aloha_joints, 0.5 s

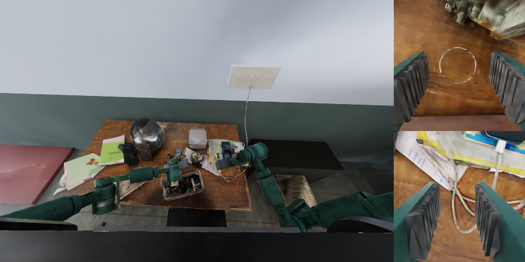R joints -91 100 80 -109 -13 94 9, 372 -174 158, 26 6 -96, 21 -98 0, 27. L joints 55 97 -20 -51 -16 72 -91, 397 132 34, 25 6 -97, 25 -97 1, 49. Torso joints 33. Base. Camera 61 -1 904, 61 0 -79, 0 -100 0
[0.960, 1.701, -0.346, -0.885, -0.286, 1.252, -1.596, 0.62, -1.590, 1.752, 1.393, -1.903, -0.223, 1.640, 0.163, 0.34, 0.033, 0.000, 0.000, 0.000]

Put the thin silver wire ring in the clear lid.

[0.960, 1.710, -0.338, -0.849, -0.289, 1.222, -1.596, 0.61, -1.590, 1.752, 1.393, -1.903, -0.223, 1.640, 0.163, 0.34, 0.033, 0.000, 0.000, 0.000]
